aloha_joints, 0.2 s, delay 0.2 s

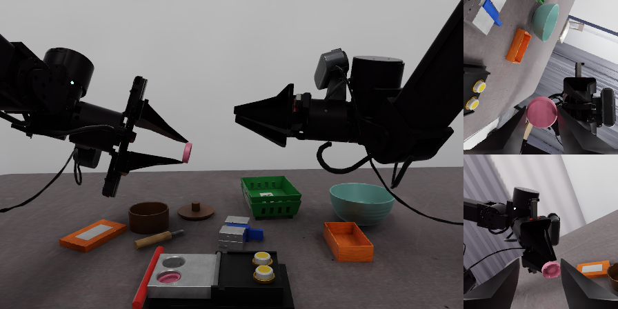R joints 15 97 45 60 -66 31, 337 -51 227, 16 99 5, 90 -12 -43, 38. L joints -19 94 59 -2 56 -77, 342 42 179, 16 -93 -33, 40 -24 88, 29. Camera -224 4 307, 97 -7 -23, -7 -100 0
[-0.325, 1.642, 1.038, -0.038, 0.976, -1.350, 0.32, 0.264, 1.697, 0.784, 1.050, -1.144, 0.546, 0.42]

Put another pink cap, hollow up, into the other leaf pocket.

[-0.354, 1.665, 0.922, 0.512, 1.039, -1.772, 0.30, 0.263, 1.697, 0.784, 1.050, -1.144, 0.546, 0.43]
